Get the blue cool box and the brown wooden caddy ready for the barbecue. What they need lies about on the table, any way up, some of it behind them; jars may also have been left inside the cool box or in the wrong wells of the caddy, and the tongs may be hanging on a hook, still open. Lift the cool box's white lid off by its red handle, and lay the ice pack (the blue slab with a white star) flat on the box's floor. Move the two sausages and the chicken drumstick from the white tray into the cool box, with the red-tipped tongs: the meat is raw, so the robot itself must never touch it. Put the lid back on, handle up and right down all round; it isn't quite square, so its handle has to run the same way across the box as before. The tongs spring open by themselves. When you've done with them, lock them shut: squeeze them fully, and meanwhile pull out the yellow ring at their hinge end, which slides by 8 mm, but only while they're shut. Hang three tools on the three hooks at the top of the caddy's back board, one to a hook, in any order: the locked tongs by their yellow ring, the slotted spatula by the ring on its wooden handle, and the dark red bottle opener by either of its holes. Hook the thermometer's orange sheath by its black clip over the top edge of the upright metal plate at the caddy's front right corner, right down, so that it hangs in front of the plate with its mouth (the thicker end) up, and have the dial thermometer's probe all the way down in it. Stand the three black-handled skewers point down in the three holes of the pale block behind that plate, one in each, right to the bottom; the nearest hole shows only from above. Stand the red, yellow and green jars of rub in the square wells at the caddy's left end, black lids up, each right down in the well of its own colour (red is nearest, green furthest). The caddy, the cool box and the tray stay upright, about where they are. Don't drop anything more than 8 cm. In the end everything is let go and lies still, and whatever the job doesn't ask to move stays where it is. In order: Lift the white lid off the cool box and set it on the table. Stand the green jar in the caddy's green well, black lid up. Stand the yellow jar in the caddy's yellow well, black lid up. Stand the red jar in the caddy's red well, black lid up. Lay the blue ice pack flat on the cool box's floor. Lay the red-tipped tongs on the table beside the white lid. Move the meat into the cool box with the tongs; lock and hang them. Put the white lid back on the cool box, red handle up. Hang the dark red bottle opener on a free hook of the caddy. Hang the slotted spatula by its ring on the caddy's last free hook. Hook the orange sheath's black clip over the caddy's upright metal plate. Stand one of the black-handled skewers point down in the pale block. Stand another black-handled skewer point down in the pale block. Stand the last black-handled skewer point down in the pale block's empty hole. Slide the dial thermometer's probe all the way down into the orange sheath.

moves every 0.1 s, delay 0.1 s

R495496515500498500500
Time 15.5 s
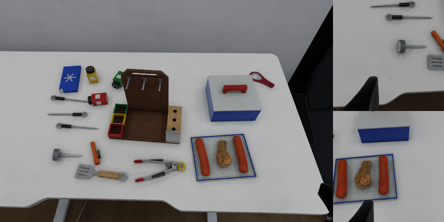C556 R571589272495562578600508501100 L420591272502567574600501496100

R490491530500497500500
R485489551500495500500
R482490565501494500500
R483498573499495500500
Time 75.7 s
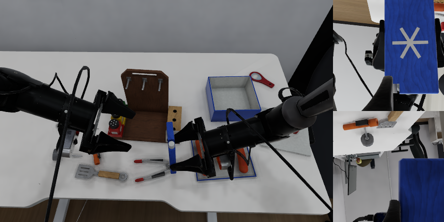C556 R502626302409538488511493401063 L479609307585553492503510599079

R510498508538479502490 L456511492529518517500
R511500509538478501490 L455514494529519519500
R512501510538478501490 L454514497529519520500
R513502511538478501490 L454513498528519521500
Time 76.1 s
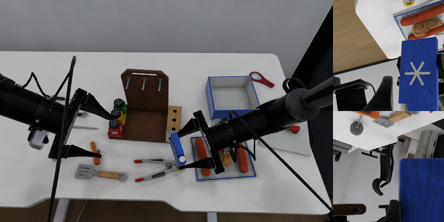C556 R505626303411543481534531411063 L465611305573568496524479595079

R514503513538478501490 L453512498527520521500
R514503516538478501490 L453511499526520522500
R514503518537477501490 L452511499525521523500
R515503521537477501490 L451510500524522524500
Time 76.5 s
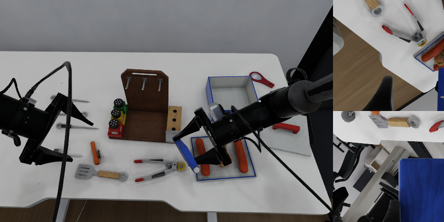C556 R509627305416549477552561440063 L451614305557582505550460577079

R515505523536476501490 L450508501523522525500
R516506526536476500490 L450507501521522526500
R517507527535476500490 L450507501520523526500
R518508530535475499490 L450507501518523527500
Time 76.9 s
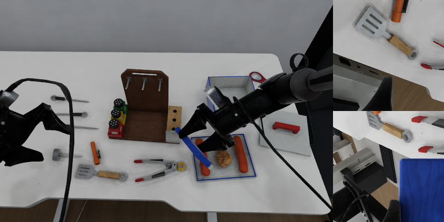C556 R513628311421556475561577482063 L436616304538591515577460550079

R519508533534475499490 L450507501517524528500
R520508536534474498490 L452510501515525528500
R521507538533474498490 L454513500514525528500
R522506541533473497490 L461515500512524526500
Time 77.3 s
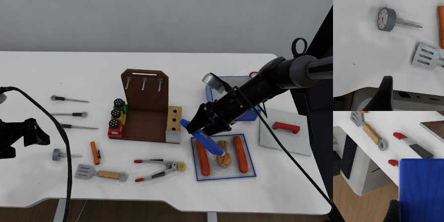C556 R519631321429566475560575528063 L422620304517595525595477520079

R523505543532473497490 L466514500510522524500
R525504545531472496490 L477508502507515516500
R527503546531472495490 L486503503504508509500
R530503548531472493490 L493499504503503504500
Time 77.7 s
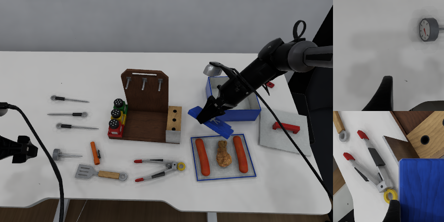C556 R526633334439576479547557567063 L413624303504595532600497497079

R531502550530472492490 L495499503502500502500
R534502551529472490490 L496499502
R536501551529472489490 L496499502
R537502550528472488490 L497499502
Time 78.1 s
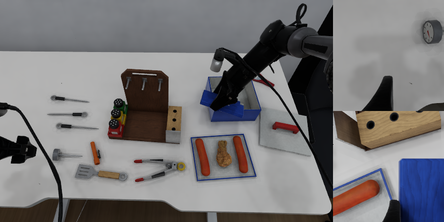C556 R535635349451586487525528593063 L412624304503594533600498496079

R538503550526472487490 L498499501
R528511536519481490490
R518518521511489494490
R510514512506496497490
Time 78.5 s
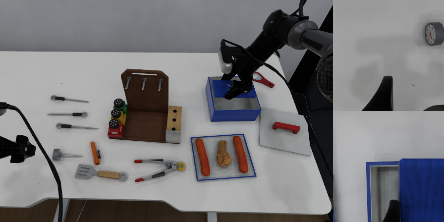C556 R545638361463593495500505600063 L412624304502594534600499495079

R505506511505499498490
R505499511506500499490
R504497511506500499490
R504497511505500499490
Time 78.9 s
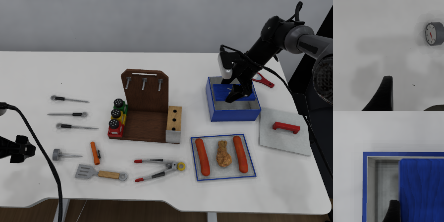C556 R546642361465593495497504600063 L412624304502594534600499495079

R504496510505500499490
R504496508504500499490
R503497507503500500490
R502497504
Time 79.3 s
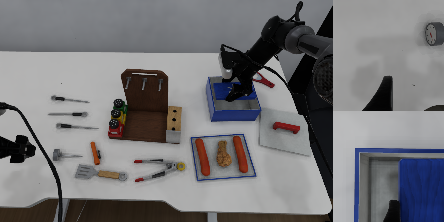C556 R547642362465594497497502600063 L412624304502594534600499496079

R501497503
R500498501
hold
hold
